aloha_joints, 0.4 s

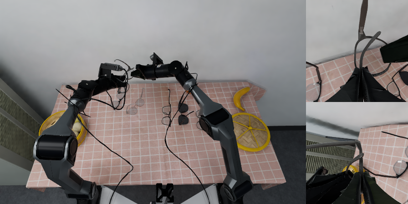R joints 28 130 -127 56 49 1, 482 107 269, 29 86 -42, 25 -49 -83, 4. L joints -2 95 -72 -68 31 64, 466 163 260, 71 -51 -49, -45 -86 24, 3. Camera -121 19 923, 56 0 -83, -1 -100 -1
[-0.034, 1.652, -1.250, -1.193, 0.546, 1.124, 0.03, 0.486, 2.274, -2.214, 0.974, 0.852, 0.015, 0.04]

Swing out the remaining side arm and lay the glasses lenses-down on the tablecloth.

[0.060, 1.558, -1.245, -1.083, 0.693, 1.028, 0.02, 0.488, 2.276, -2.203, 0.988, 0.846, 0.059, 0.00]
